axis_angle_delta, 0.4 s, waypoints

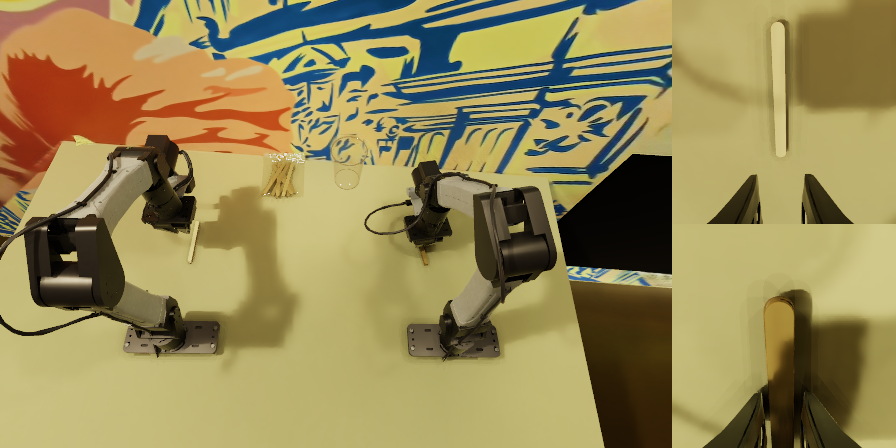R 247 -263 13, -2 -1 -100, 18 -98 0, 20. L 231 311 98, -2 0 -100, 0 -100 0, 23. Camera -192 -32 925, 47 -2 -88, 1 -100 2

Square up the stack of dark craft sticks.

right position: -0.2 -0.1 -0.2; rotation: 0.56 0.78 0.28 0.4; gripper: 2.2
left position: 0.3 0.1 0.2; rotation: 0.01 -1.00 -0.01 0.7; gripper: 2.4
